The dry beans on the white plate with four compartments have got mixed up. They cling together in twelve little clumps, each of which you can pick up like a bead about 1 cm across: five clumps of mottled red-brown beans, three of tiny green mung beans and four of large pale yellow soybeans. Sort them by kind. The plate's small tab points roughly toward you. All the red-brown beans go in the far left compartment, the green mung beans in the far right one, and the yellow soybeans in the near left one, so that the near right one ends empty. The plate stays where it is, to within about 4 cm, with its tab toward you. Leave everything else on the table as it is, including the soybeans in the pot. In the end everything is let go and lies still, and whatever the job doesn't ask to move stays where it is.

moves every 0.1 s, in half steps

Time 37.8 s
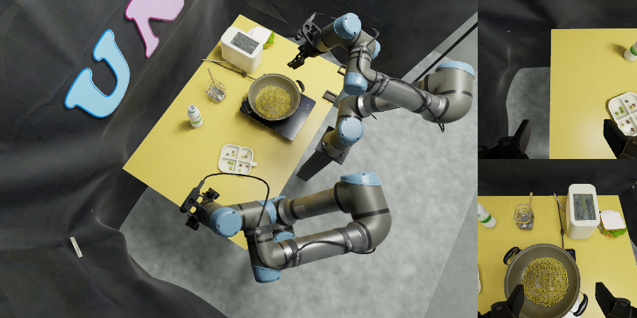C575 R559759428460588526553499585087 L462760274460588526553499584087

L510504514500498498460
L522510528498496496460
L538518550496494492460
L546522560496494492460
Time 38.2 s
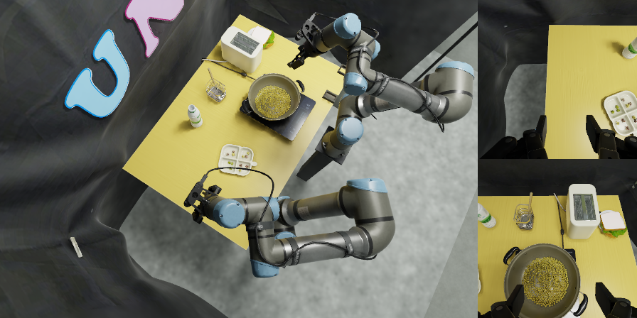C575 R559759428460588526553499585087 L467762280463590523551499586047

L556530576496492488467
L560538584494490488474
L568548596494488486491
L572554600494488484500
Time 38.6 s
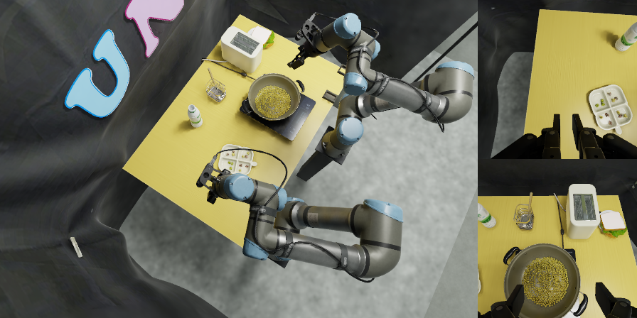C575 R559759428460588526553499585087 L478769295468593518546498589018

L576566602494486482500
L576572604492486482500
L576584604492486484500
L574592602492486482500
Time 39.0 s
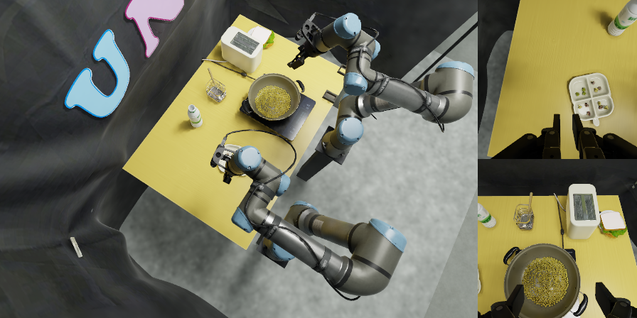C575 R559759428460588526553499585087 L492782314478597512538497593018

L570604592492486482500
L566610588492486482500
L558614576492488484500
L550616568494488484500
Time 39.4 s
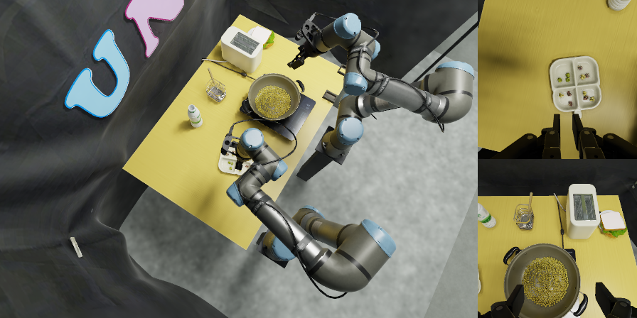C575 R559759428460588526553499585087 L504802330488599505529498596018

L540614554494488484500
L536612546494488486500
L526600534494490488500
L522592528496492490500
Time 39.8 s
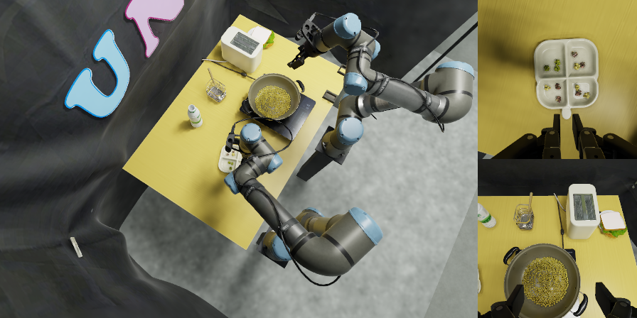C575 R559759428460588526553499585087 L510821337496600501523499597018

L514572518496492490500
L512560514496494492500
L506532506
L502516504
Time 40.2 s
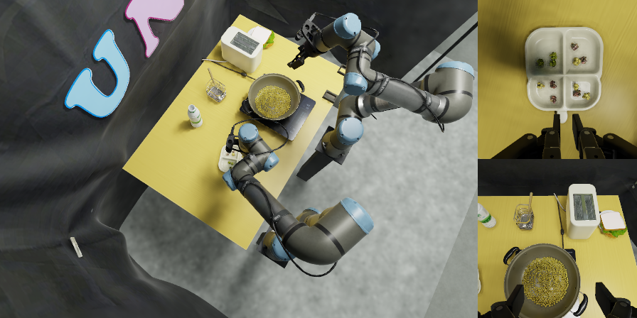C575 R559759428460588526553499585087 L512830340500600499520501598018

hold
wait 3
L504522494
L508544486
L514578476
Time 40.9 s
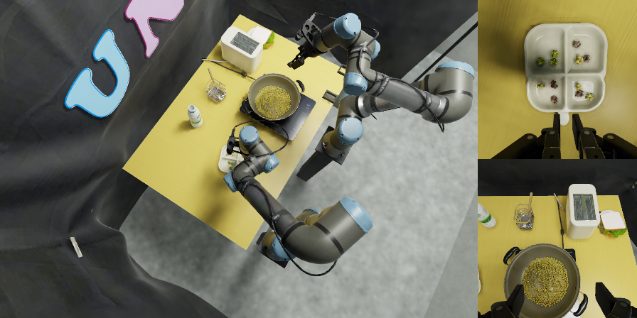C575 R559759428460588526553499585087 L512835338500600500520500598018

L514592472500502500500
L514588474
L510572476
L506540486
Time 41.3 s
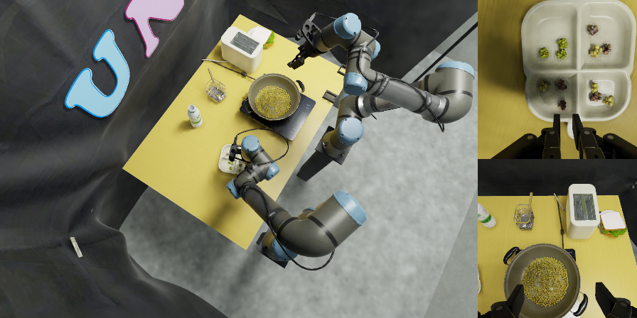C575 R559759428460588526553499585087 L515850334500600500520500598018

L502518492
hold
hold
L492520500
L484540502
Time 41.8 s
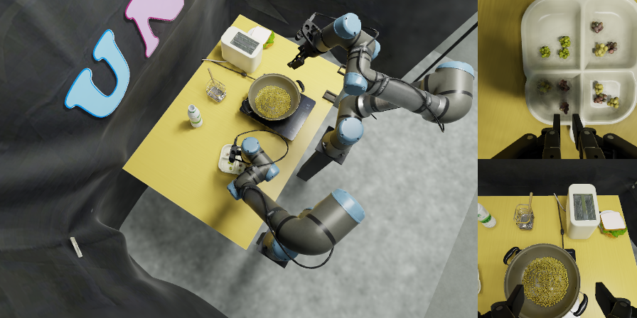C575 R559759428460588526553499585087 L514852334500600500520500598018

L486546498
L494538494
L500522492
L498514494
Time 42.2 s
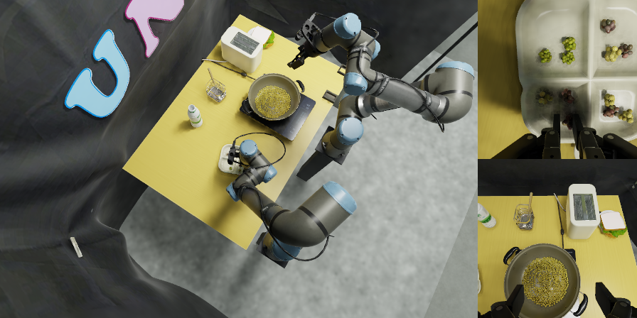C575 R559759428460588526553499585087 L513858333500600500520500598018

L498504498500502500481
L498502498500502500481
L500502500500500500483
L500500500500500500491
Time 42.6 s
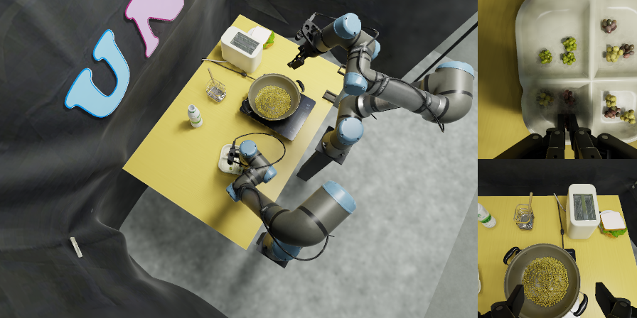C575 R559759428460588526553499585087 L512859333500600500521500598009

L500500500500500500491
L500500498500500500491
hold
L502478498
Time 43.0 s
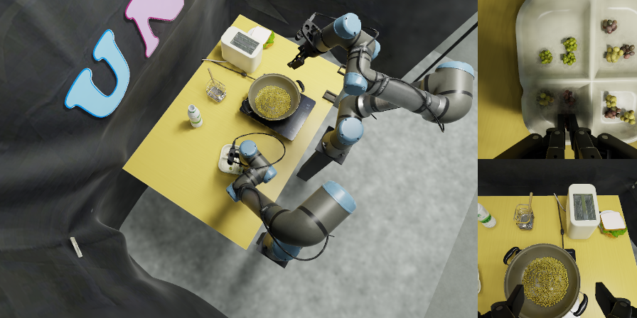C575 R559759428460588526553499585087 L512859333500600500521500598009

L502456500
L468448504500484500491
L434460506500468500491
L390480508500444500491
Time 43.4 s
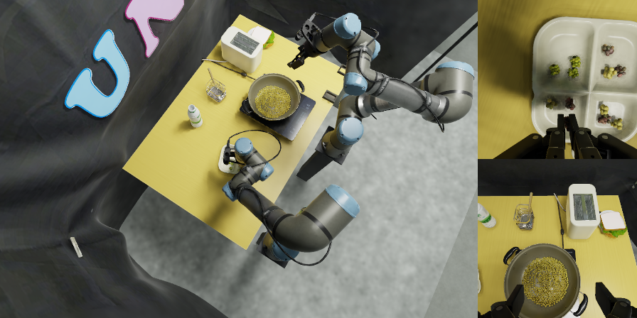C575 R559759428460588526553499585087 L505851333500600500508500600009

L374492508500434500491
L380512508500436500491
L400524506500446500491
L444540504500470500491
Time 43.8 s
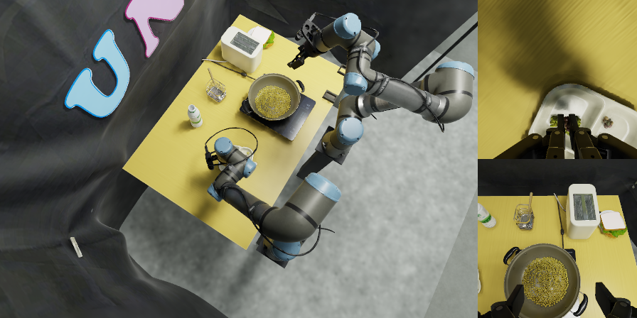C575 R559759428460588526553499585087 L486854334501600499472501596009

L474544504500488500491
L498532502500500500514
L500518500500500500509
L500504500500500500509
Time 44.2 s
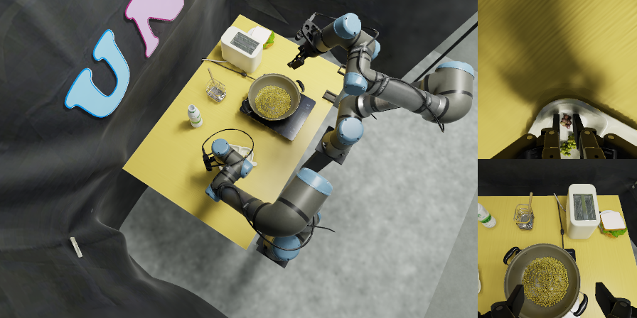C575 R559759428460588526553499585087 L484859335500600499469501595018

hold
hold
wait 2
L500480500
L500458500
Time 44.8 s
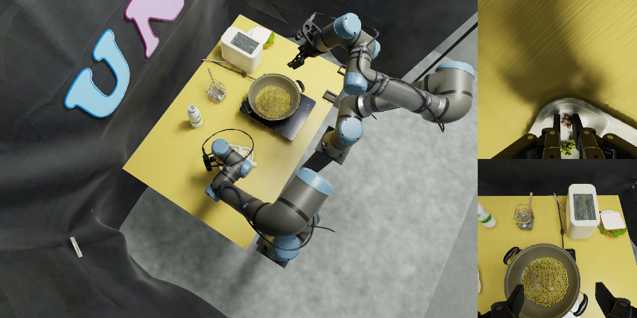C575 R559759428460588526553499585087 L484857334501600499469501595018

L508450514502478502500
L514458526502458502500
L528478546500424502500
L534488556500408500500
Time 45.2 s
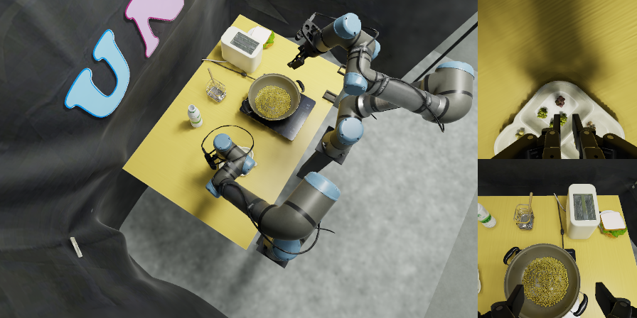C575 R559759428460588526553499585087 L487851340500600500442500581018

L540498564500394500500
L540500562502394500500
L532500552500410500500
L526500542500428500500
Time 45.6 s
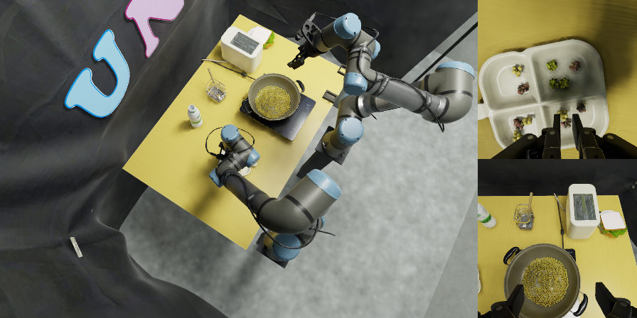C575 R559759428460588526553499585087 L494851349500600500407500537018

L514500522500462500500
L508500510500484500500
hold
hold
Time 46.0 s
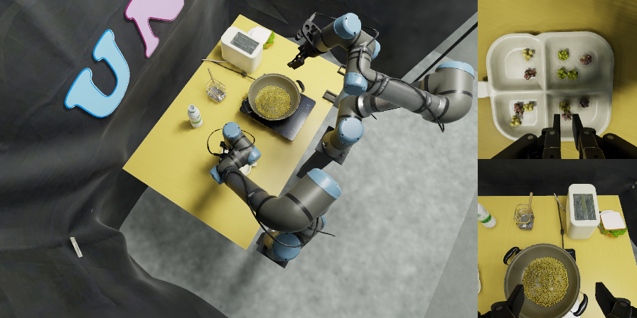C575 R559759428460588526553499585087 L495851352500600500402500521018

hold
L498520490
L496540480
L496546480
L498536490
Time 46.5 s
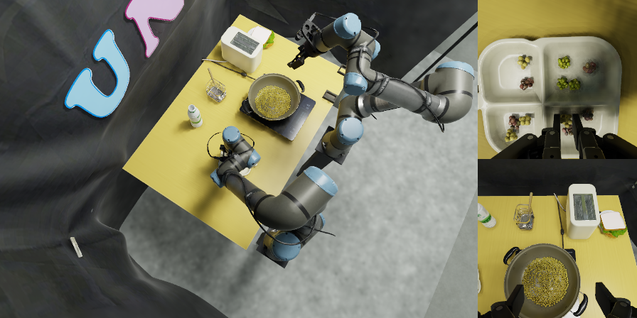C575 R559759428460588526553499585087 L495857350500600500402500521018

L498522498
L498514500
L498506500500500500482
L500502500500500500482
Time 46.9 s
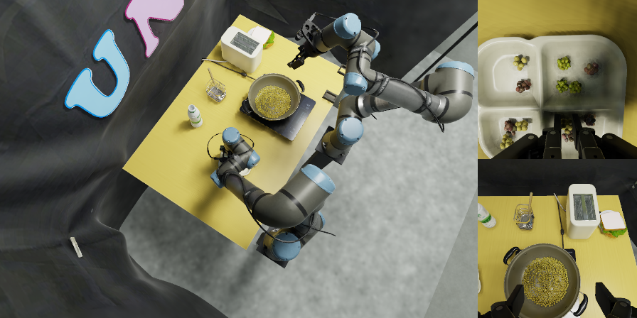C575 R559759428460588526553499585087 L495859350500600500402500521013

L500500500500500500483
L500500500500500500490
L500500500500500500490
L500500500500500500490
L500478500
L500456500
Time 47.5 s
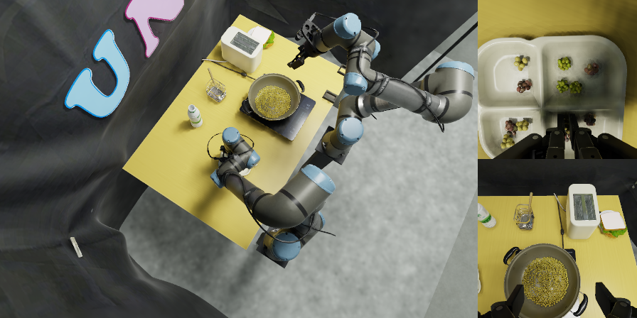C575 R559759428460588526553499585087 L495857349501600500402501521009

L518448484
L536458466
L564478442
L574490430
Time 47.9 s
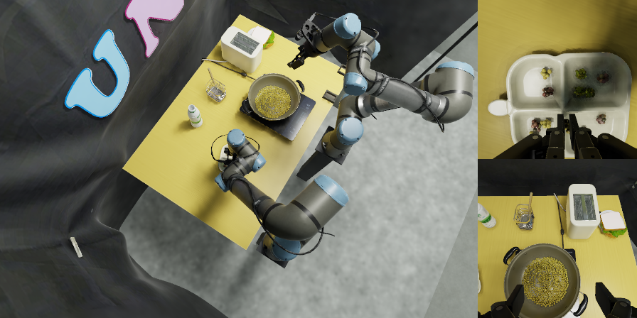C575 R559759428460588526553499585087 L502851342501600500402501521009

L572510434
L560522446
L534536472
L514542488
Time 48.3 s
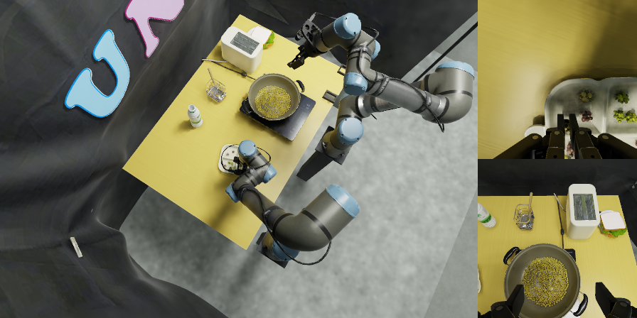C575 R559759428460588526553499585087 L511855334500600500402501521009

L500532500500500500514
L500518498500500500509
L500504500500500500509
hold
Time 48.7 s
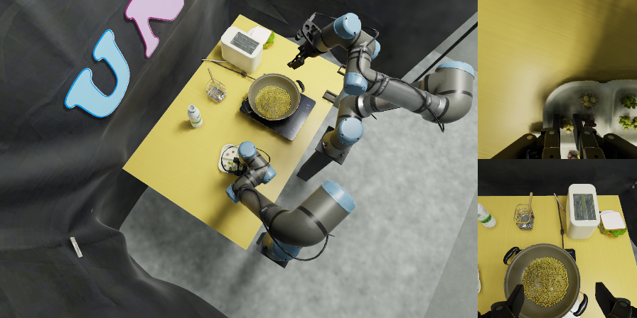C575 R559759428460588526553499585087 L511859334500600500402500521018

hold
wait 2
L500480500
L500458500
L478450500
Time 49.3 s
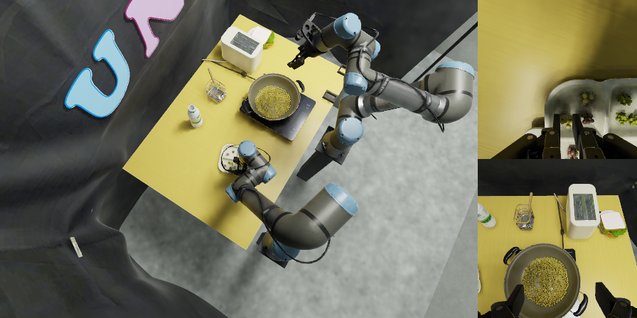C575 R559759428460588526553499585087 L511855334501600500402501521018

L456460500
L426480498
L412490498
L416498498
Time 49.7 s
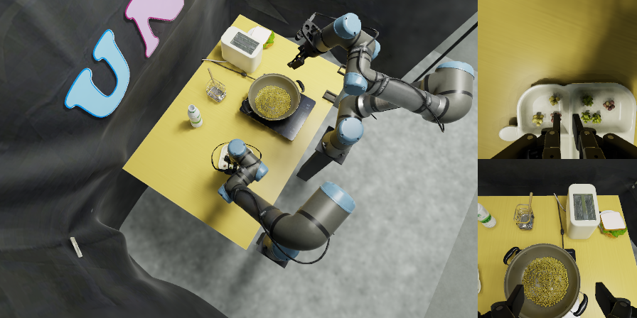C575 R559759428460588526553499585087 L499851334500600500402500521018

L430500498
L462500498
L482500498
hold
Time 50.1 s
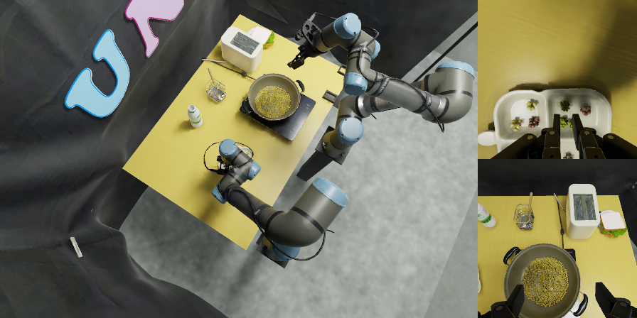C575 R559759428460588526553499585087 L492851333500600500402501521018

hold
L498520490
L496540482500498500500
L498548484
L498538494
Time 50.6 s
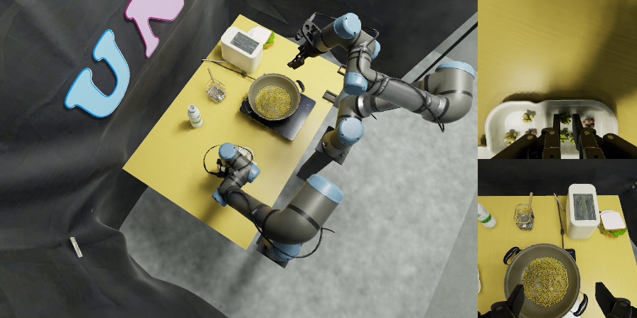C575 R559759428460588526553499585087 L491857331500600500402500520018

L500522500
L498514500
L500506498500500500481
L500504498500500500481
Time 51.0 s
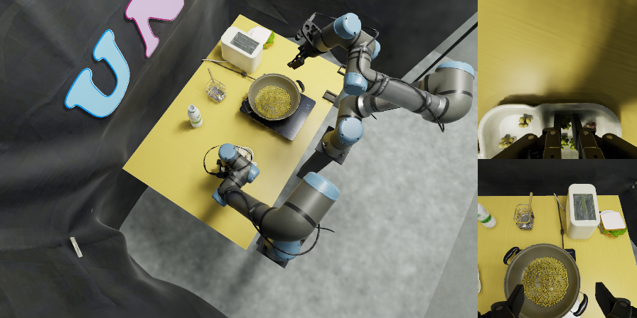C575 R559759428460588526553499585087 L491859331500600500402501520013

L500502500500500500483
L500500500500500500490
L500500500500500500490
L500500498500500500490
hold
L500478500
L502458500
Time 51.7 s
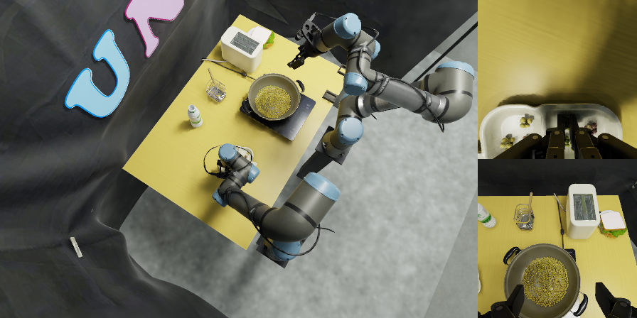C575 R559759428460588526553499585087 L491859331501600500402501520009

L506448536
L512458570
L516490596
L518518594
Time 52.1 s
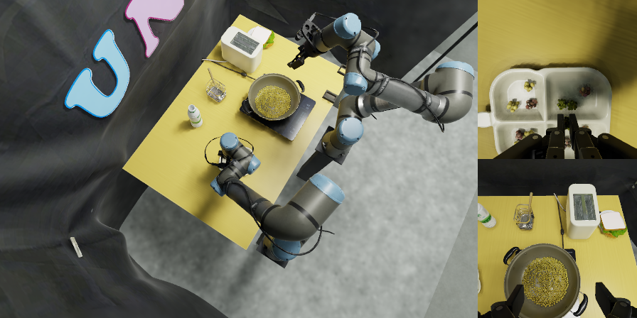C575 R559759428460588526553499585087 L493852343500600500402500520009

L512540560
L504544528
L500532500500500500514
L500520500500500500509
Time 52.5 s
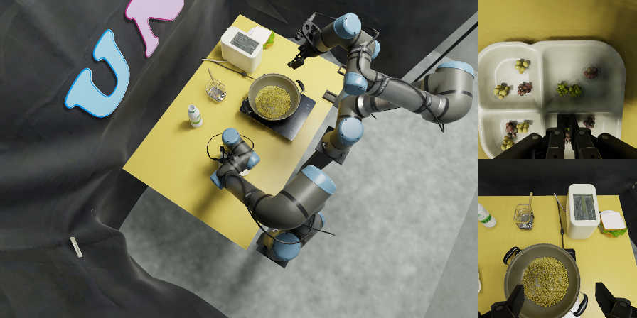C575 R559759428460588526553499585087 L494858348500600500402500520014

L500504500500500500509
hold
hold
hold
L500480500
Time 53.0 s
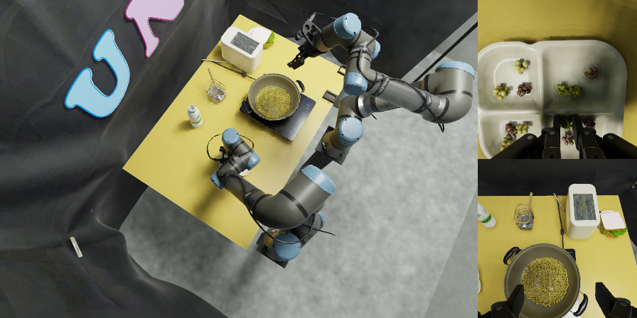C575 R559759428460588526553499585087 L494859348501600500402501520018

L500458500
L522450508500516500500
L546458514502532502500
L580478522502556500500
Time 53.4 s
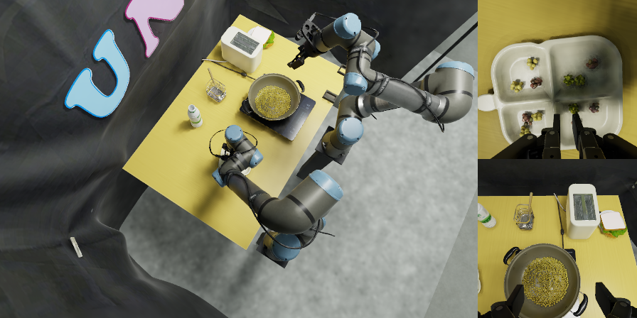C575 R559759428460588526553499585087 L500852350500600500405500532018

L594488522502566500500
L592498522500564500500
L578498518500554502500
L542498510500530502500
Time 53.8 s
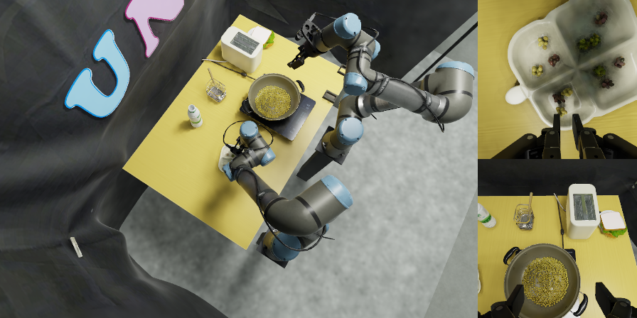C575 R559759428460588526553499585087 L515851353500600500423500564018

L518498504500514500500
hold
hold
hold
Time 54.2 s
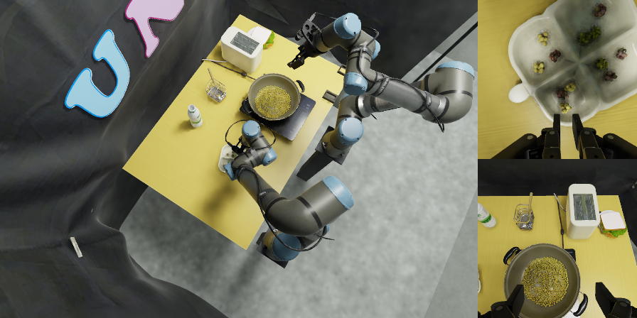C575 R559759428460588526553499585087 L516851353500600500425501567018

hold
L494518494
L488538486
L490546486
L496538494
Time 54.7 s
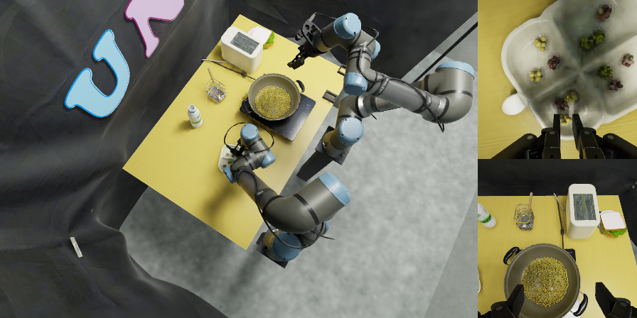C575 R559759428460588526553499585087 L514856352500600500425500567018

L500524500
L500516498
L502508498500502500481
L502506498500502500481
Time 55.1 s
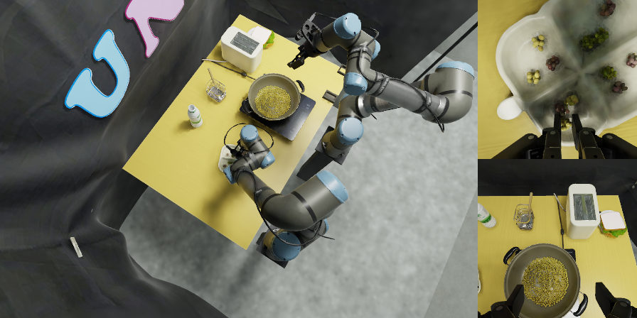C575 R559759428460588526553499585087 L514859352500600500426500567013

L502504500500500500483
L502504498498500500491
L502504498498500500491
L502504498498500500491
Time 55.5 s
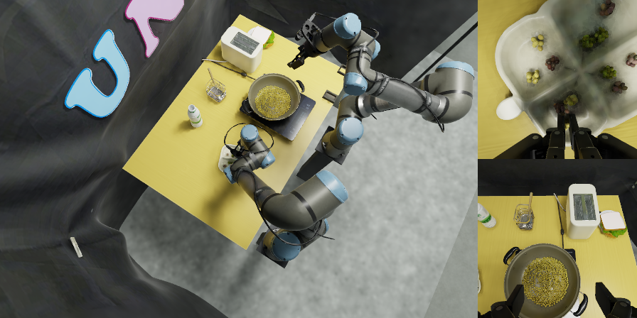C575 R559759428460588526553499585087 L514859352500600500426500567009

hold
hold
hold
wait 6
L502480498
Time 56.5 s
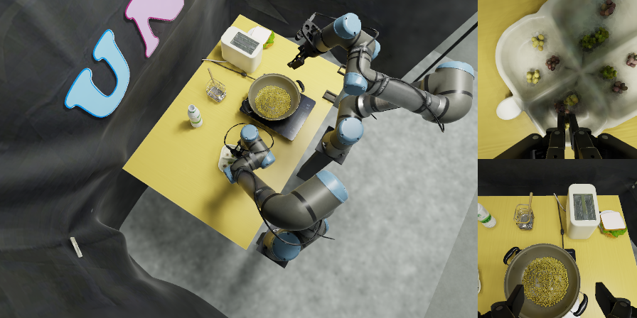C575 R559759428460588526553499585087 L514859352500600500425500567009

L502460498
L496450476
L488460452
L482478418
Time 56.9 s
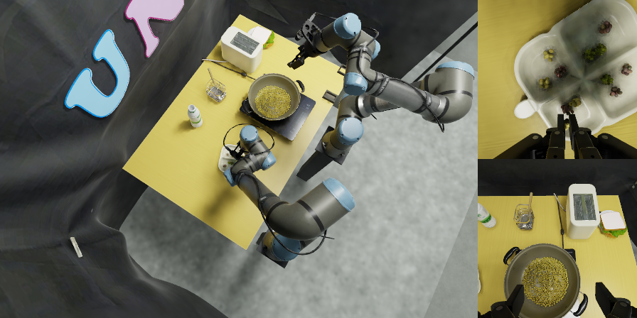C575 R559759428460588526553499585087 L513851346500600499425500567009

L478492402
L480512406
L482522422
L490538458
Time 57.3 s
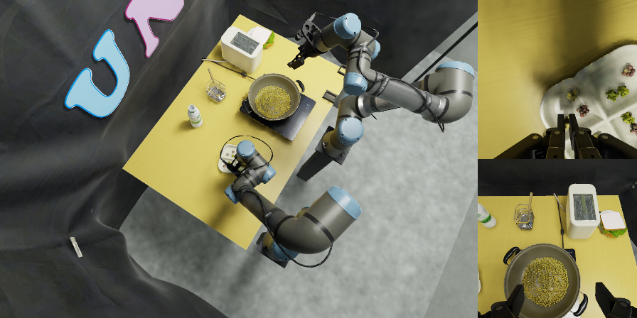C575 R559759428460588526553499585087 L510854331500600499425500567009

L496544482
L500534500500500500514
L502518498500500500509
L500504500500500500509
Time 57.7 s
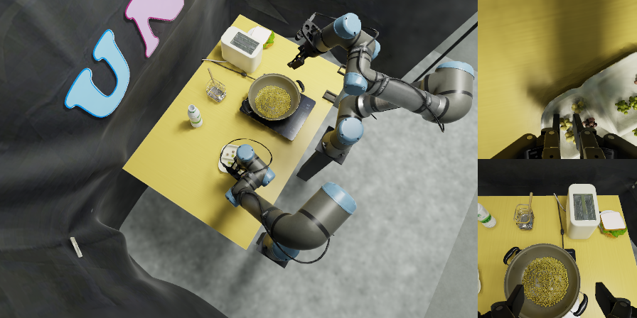C575 R559759428460588526553499585087 L510858330500600500425500567018

hold
hold
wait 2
L500480500
L500458500
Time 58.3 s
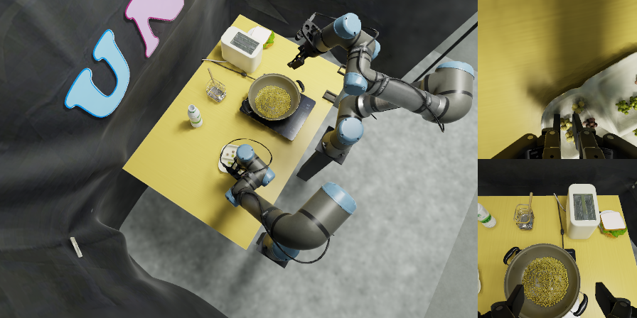C575 R559759428460588526553499585087 L510857330500600499425501567018

L490450506502522500500
L478460512502544500500
L462480520500578500500
L454490524500594500500
